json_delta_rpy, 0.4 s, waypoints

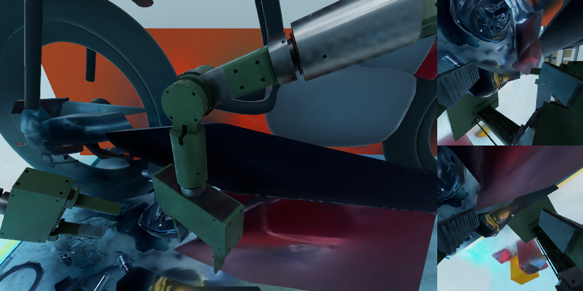R 361 32 207, 0 -1 -100, -64 -77 1, 86. L 415 229 217, 22 -79 -57, -2 -59 81, 86. Base. Head 0 32. Camera 133 -2 576, 85 -1 -53, -1 -100 0

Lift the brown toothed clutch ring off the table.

{"right": {"position": {"x": 0.1, "y": -0.2, "z": 0.0}, "rotation": {"roll": 0.0, "pitch": 0.0, "yaw": -0.1}}, "left": {"position": {"x": 0.0, "y": 0.0, "z": -0.1}}, "base": {"forward": -0.5, "left": 19.4, "turn_left": 0.1}}
